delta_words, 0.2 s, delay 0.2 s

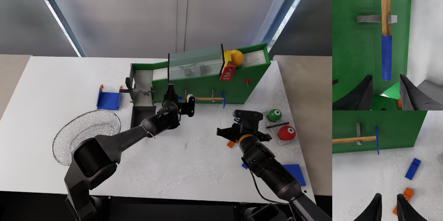R 241 661 272, 11 72 68, 99 -1 -14, 18. L 4 726 421, 3 71 70, -4 70 -71, 32. Camera 875, -2 89 46, 100 2 0

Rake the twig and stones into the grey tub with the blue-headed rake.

R open 1 L left 2 down 18 away 19 ccw 1 tipright 1 open 1
